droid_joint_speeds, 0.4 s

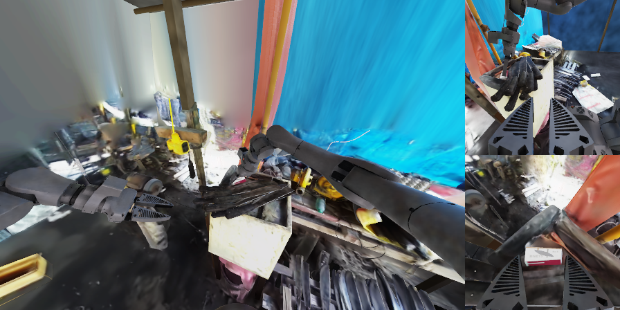R joints 14 -26 -60 -80 106 -64 -50, 677 -20 43, 45 20 -87, 42 -91 0, 95. L joints 95 69 -41 -104 -40 -2 -78, 380 263 139, 19 -82 -55, -98 -15 -13, 36. Base. Camera 57 24 563, 87 0 -50, 0 -100 0

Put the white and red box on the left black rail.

[0.09, -0.03, -0.14, 0.02, 0.03, 0.10, 0.08, 0.21, 0.00, 0.00, 0.00, 0.00, 0.00, 0.00, 0.00, 0.70, 0.000, 0.000, 0.000]
